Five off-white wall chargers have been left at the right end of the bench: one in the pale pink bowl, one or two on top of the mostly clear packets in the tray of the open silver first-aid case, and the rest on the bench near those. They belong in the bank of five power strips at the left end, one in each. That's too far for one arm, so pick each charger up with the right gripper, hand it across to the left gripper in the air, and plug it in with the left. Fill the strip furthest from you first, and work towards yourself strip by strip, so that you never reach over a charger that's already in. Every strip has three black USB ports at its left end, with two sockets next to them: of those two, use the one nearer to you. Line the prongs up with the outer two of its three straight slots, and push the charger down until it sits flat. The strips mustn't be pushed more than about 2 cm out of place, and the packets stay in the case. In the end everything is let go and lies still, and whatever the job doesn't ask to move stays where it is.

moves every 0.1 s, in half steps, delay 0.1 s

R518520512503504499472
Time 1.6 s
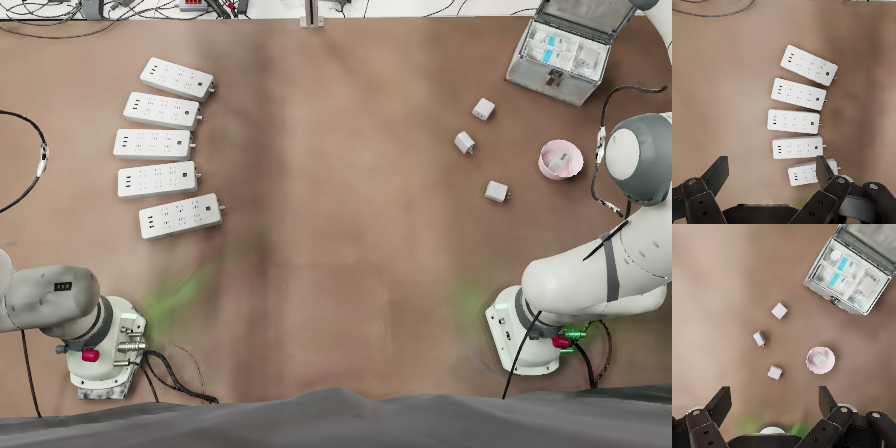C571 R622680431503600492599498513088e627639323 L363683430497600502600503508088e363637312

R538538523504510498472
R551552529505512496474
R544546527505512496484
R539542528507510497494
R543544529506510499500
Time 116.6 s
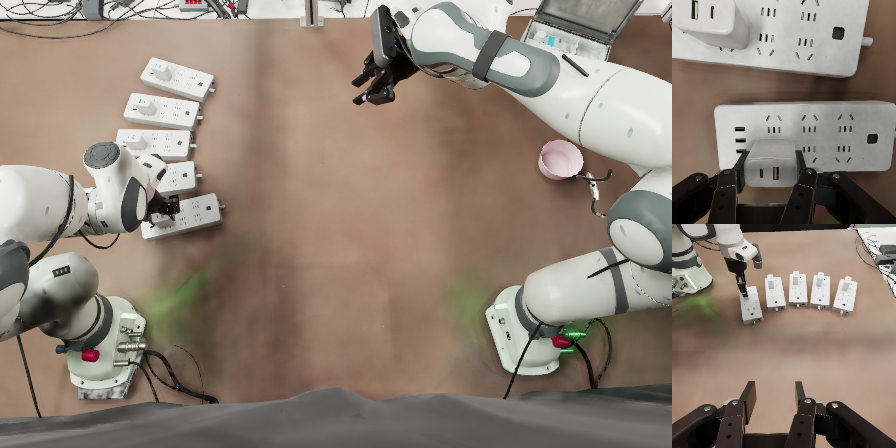C571 R517716401437577497495500600044e618634304 L392792353500600500597500526049e385635284

L498502499
hold
hold
hold
hold
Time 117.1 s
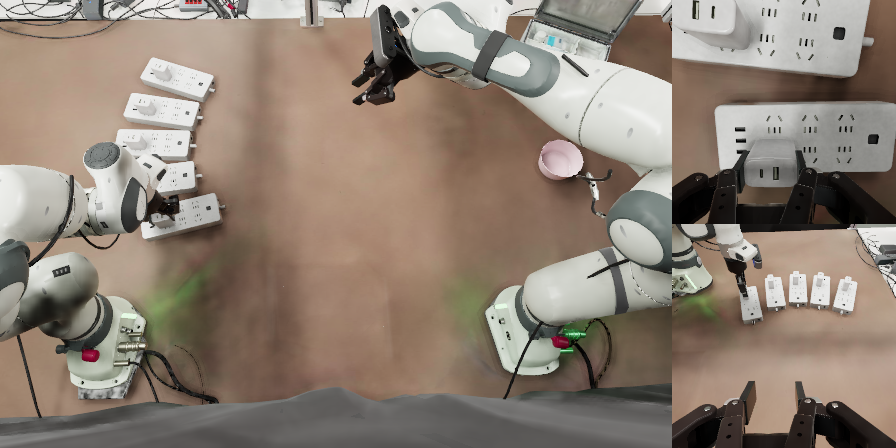C571 R517716401437577497495500600044e618634304 L392792353499600501597500526049e385635284

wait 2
L500502500
L501504498
L501504498
L499504497
L499504497
L499504497
L499504497
L499504497
L499504497
L499504497
L499504497
L499504497
L499504497500500500515
L499504497500500500515
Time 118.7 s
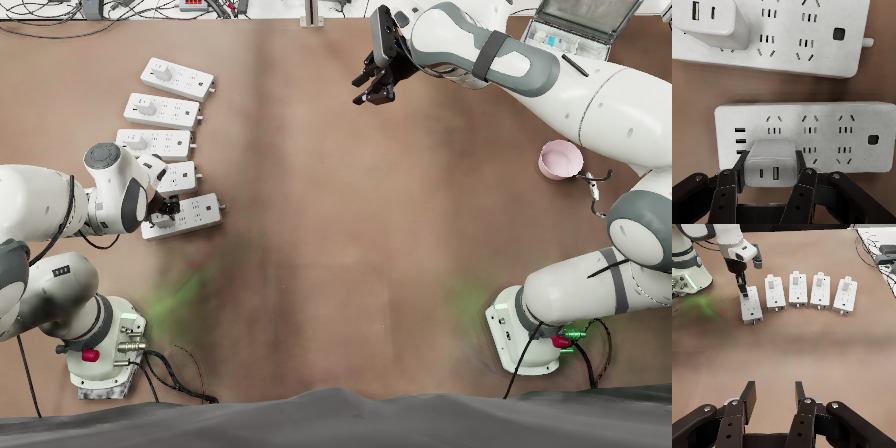C571 R517716401437577497495500600043e618634304 L392792353499600501597501526049e385635281

L499460497500500500515
L500416500500500500509
L508382498
L508390491
L499398497
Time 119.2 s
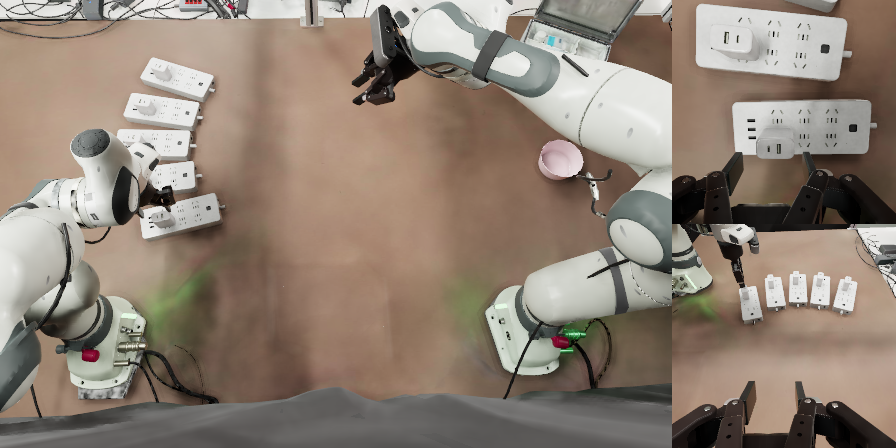C571 R517716401437577497495500600043e618634304 L392776353498600502597501526064e389642256

L502394501
L505436496
L504480493
L502508497
L506500502
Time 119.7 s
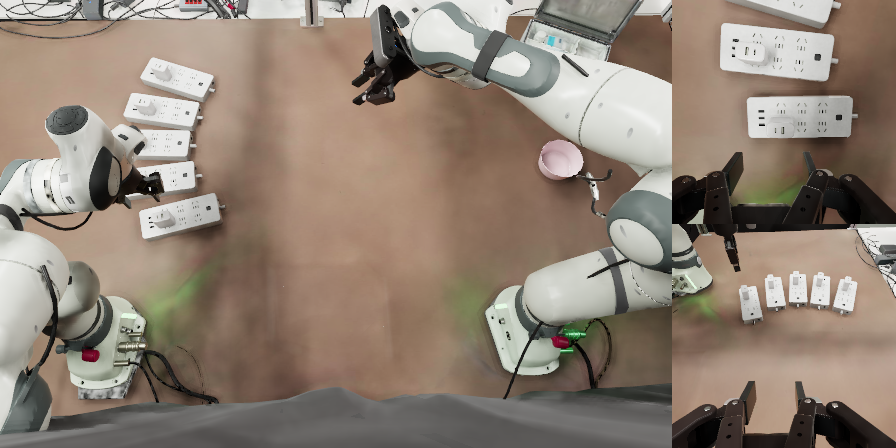C571 R517716401437577497495500600043e618634304 L391760352498600501596501526064e390650241

L507496500
L506498499
L504498498
hold
hold
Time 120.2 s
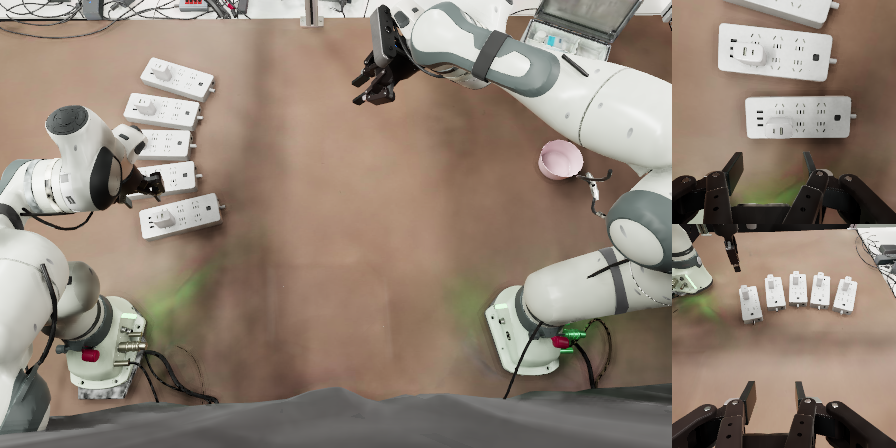C571 R517716401437577497495500600043e618634304 L392760353499600501597501526064e390650241

hold
hold
hold
hold
hold
